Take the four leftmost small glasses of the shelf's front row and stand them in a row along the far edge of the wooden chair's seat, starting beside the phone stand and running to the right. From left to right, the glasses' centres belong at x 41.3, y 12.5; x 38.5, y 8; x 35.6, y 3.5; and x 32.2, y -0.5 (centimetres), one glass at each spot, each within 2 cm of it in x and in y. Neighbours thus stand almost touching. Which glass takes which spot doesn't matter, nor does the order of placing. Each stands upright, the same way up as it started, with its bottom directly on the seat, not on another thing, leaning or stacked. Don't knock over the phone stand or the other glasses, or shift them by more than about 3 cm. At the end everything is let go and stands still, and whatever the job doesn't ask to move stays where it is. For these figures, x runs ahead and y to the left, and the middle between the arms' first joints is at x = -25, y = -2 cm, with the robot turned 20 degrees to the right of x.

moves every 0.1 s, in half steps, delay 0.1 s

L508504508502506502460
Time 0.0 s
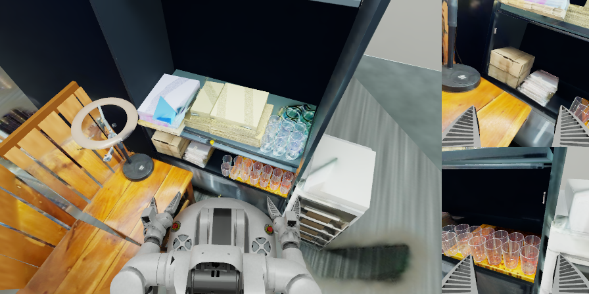C556 R570778370507536593600498493119e538737209 L438781375506537593595468507119e443738213

L517508515502514502460
L534514532504526504460e412546530
L548518542506536506480e388558546
L558524551507544510489
L561524555509546510500
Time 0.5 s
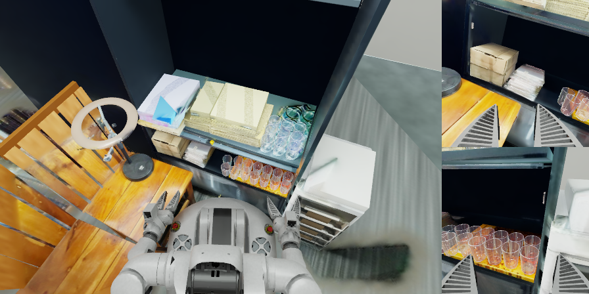C556 R570778370507536593600498493119e538737209 L444784381523535591595473486056e429746219

L559522559509548510500
L557520559507548510500
L555520559507546510500
L553520559509546510500
L555520559509546510500
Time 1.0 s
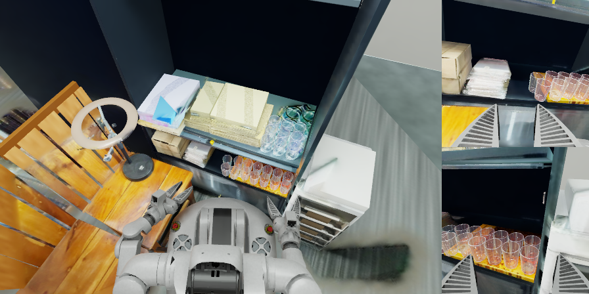C556 R570778370507536593600498493119e538737209 L462792396559533574580482443055e405759248

L549520561511544513500
L547518562511544513500
L545518564511546513500
L545516568511544513500
L546514572511544513500
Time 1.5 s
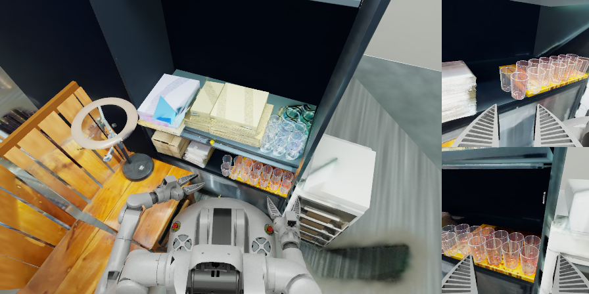C556 R570778370507536593600498493119e538737209 L476800406580534548554491416055e393760279

L561512571511534511500
L570510576512524507500
L562504551508514502500
L540494536504504500500e512490547
L519496517e501490520
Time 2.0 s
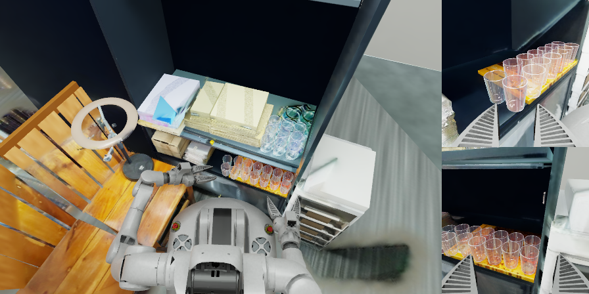C556 R570778370507536593600498493119e538737209 L494806419588537530532499405055e397758309

L500494510
L498496504
L500498504
L500498504
L500496502
hold
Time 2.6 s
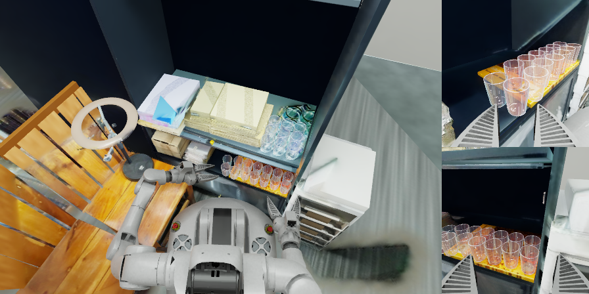C556 R570778370507536593600498493119e538737209 L494805420588537530533500405055e398758311

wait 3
L508502502502494500500
L516504503500490500500
L532516500498488500500
L540522506500484502500
L548526508498490502500
L550528510
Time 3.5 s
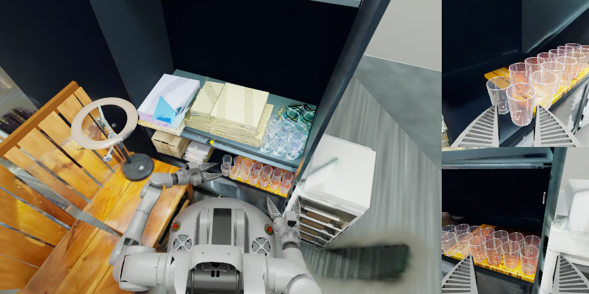C556 R570778370507536593600498493119e538737209 L500806423584537540542501409055e400761308

L533518516
L521510513
L510506506502500500495
L504504502502500500495
L500504500500500502492
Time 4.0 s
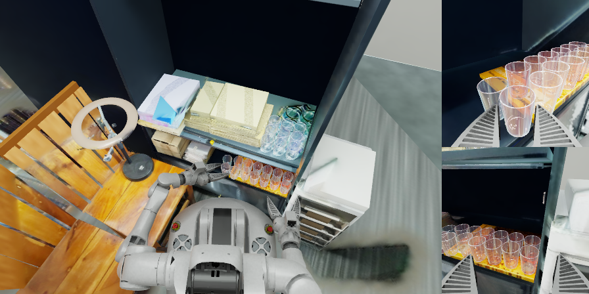C556 R570778370507536593600498493119e538737209 L506809425584537540543500410052e404763311

L500506498500500502492
L500506498500502502492
L500506498500502502492
L500506498500500502495
L498506498500500500495
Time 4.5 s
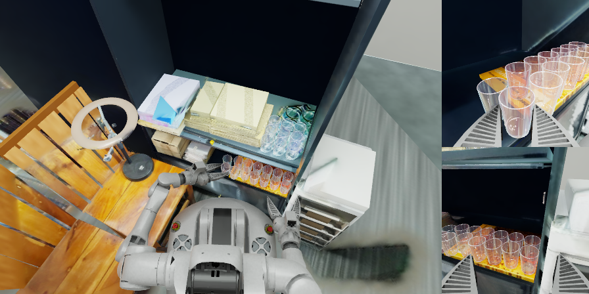C556 R570778370507536593600498493119e538737209 L506809425584537540543501410046e404763311

L494492496498500500506
L490478494
L486472493
L486472491
L492482494
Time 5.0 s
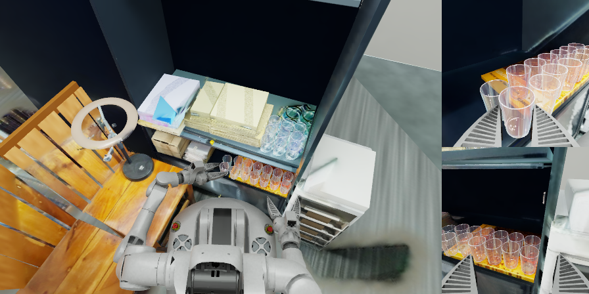C556 R570778370507536593600498493119e538737209 L504806424584538540543500410046e403762310

L500492496
L502494498
L502492498
L502492500
L502494500
L500496500
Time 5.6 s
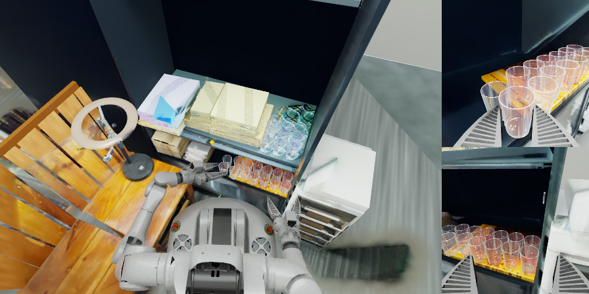C556 R570778370507536593600498493119e538737209 L504805424584538540543500410046e402762309

L500496500
hold
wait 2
L484496493
L467494486
L435492477500494500500
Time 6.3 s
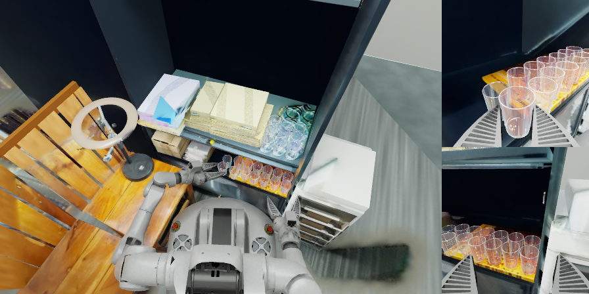C556 R570778370507536593600498493119e538737209 L500804423584537540543500410046e399762305

L411492470500488500500
L397502471500476502500
L389510478498464502500
L397514483496460502500
L404516489496458500500
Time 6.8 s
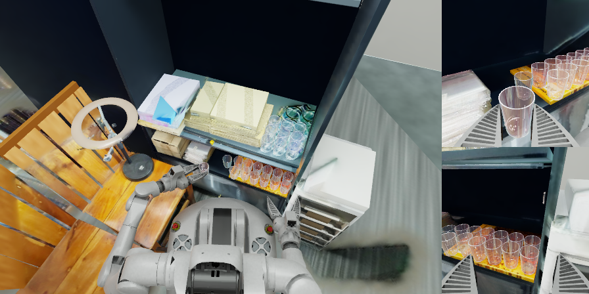C556 R570778370507536593600498493119e538737209 L472800420571537560564502423046e394761286

L408514493496458498500
L408512493496458498500
L406510495496458500500
L406508497498456500500
L404508499498456500500
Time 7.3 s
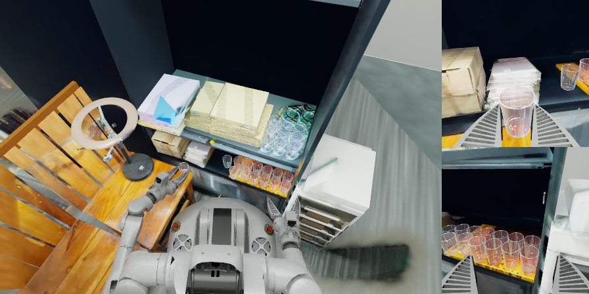C556 R570778370507536593600498493119e538737209 L447800421543537583589501454046e399763266

L400508501498456500500
L400508503500456500500
L400506505500458500500
L411516518498466500500
L422524530500472500500
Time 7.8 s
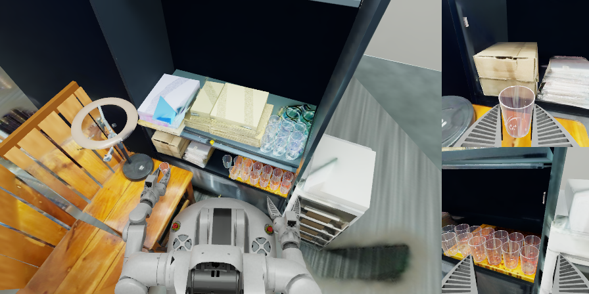C556 R570778370507536593600498493119e538737209 L422802423511537592599500488046e409768259

L438526539500480500500
L456524542500488500500
L474518531
L487514519
L496506510502500502514
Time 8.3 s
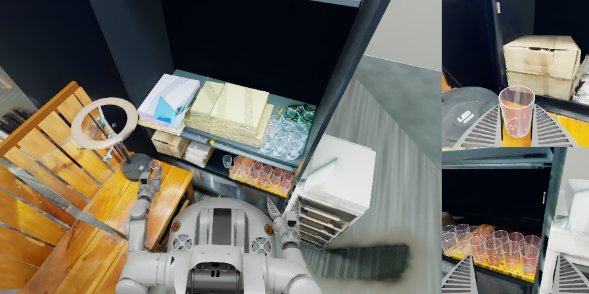C556 R570778370507536593600498493119e538737209 L412809429501538593600500499046e412771265

L500500504502500502505
hold
hold
hold
hold
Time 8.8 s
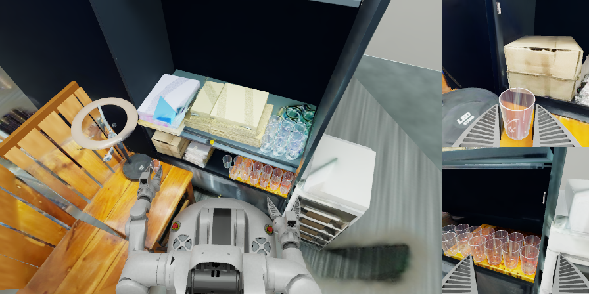C556 R570778370507536593600498493119e538737209 L412808430501537593600500498051e412771265

hold
hold
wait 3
L499492482
L500484464
L505476434
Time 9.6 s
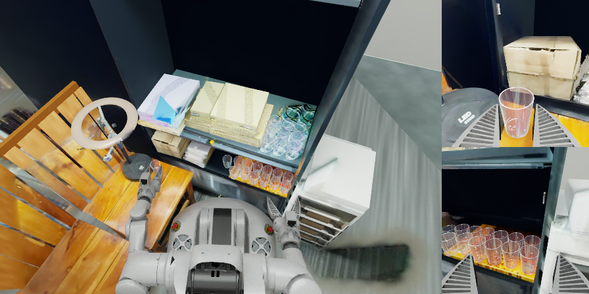C556 R570778370507536593600498493119e538737209 L411807428501537593600501498051e412770263

L514474413498504498500
L558482421498512498500
L601492437498522500500
L626496454498526500500
L630500466498528500500
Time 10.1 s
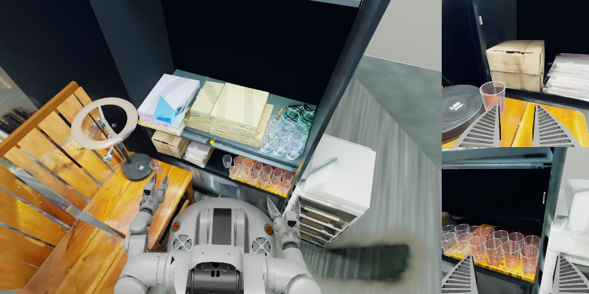C556 R570778370507536593600498493119e538737209 L429802411513537592599500486051e412765248

L634498473500530500500
L633496475500530500500
L633496477500530500500
L631498476500528502500
L633496479500528502500
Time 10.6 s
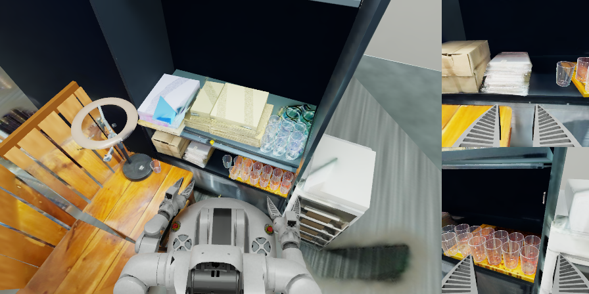C556 R570778370507536593600498493119e538737209 L465802404537538585592500461051e410764250

L633494479500530500500
L631496484502528500500
L629500488502526500500
L611506514500520502500
L594510537500514502500
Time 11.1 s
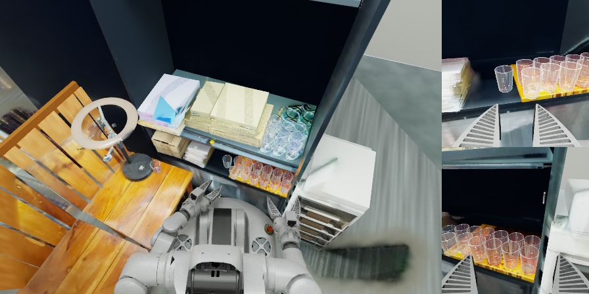C556 R570778370507536593600498493119e538737209 L497803400555537575581499441051e409768260

L558506543502508500500
L530504540
L513500523
L503496510
hold
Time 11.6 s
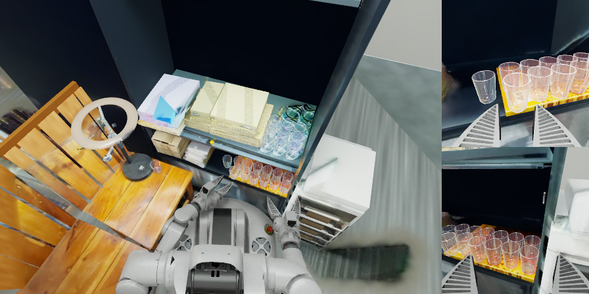C556 R570778370507536593600498493119e538737209 L508805407558537572578500437051e414773273

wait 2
L513506517
L525516529
L534520544
L539520554
L530512546
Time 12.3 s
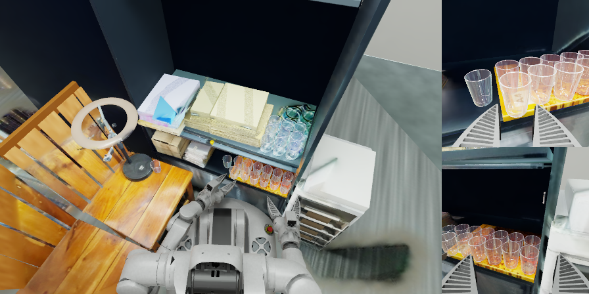C556 R570778370507536593600498493119e538737209 L515810414558538572578500437051e417775280

L520506533
L509502516500500500495
L502498506500500500495
L500500502500500500492
L500502500500500500492
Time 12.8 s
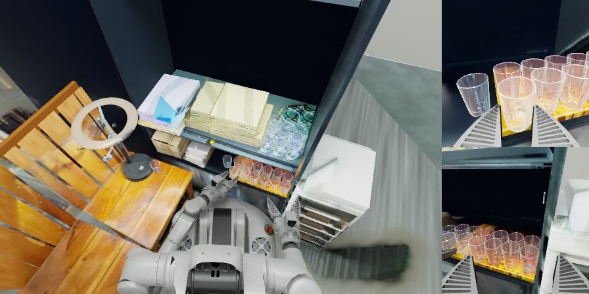C556 R570778370507536593600498493118e538737209 L517811418558537572578500437044e421776285

L500500500500500500492
L500500500500500502495
L500500500500500502495
L496488496500500500506
L492474492
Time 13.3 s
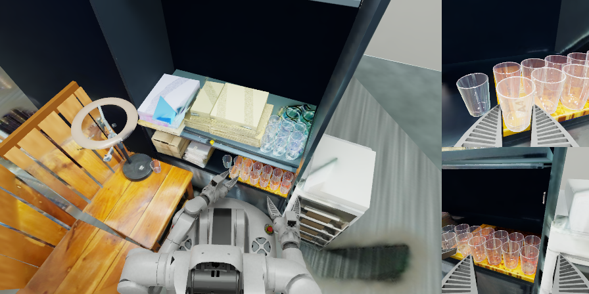C556 R570778370507536593600498493118e538737209 L517810418558537572578500437044e420776285

L491472488
L491478484
L495490488
L498500492
L500502496
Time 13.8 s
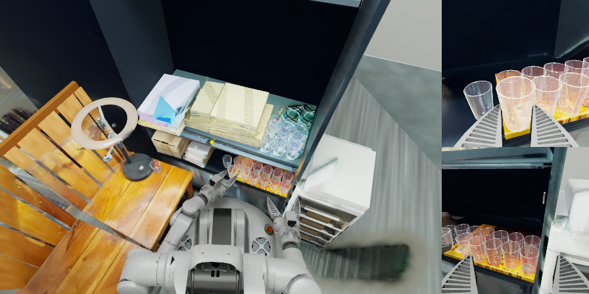C556 R570778370507536593600498493118e538737209 L515805416558537573578501437044e419776283

hold
hold
hold
L489496483
L475494471
L446496457498494500500
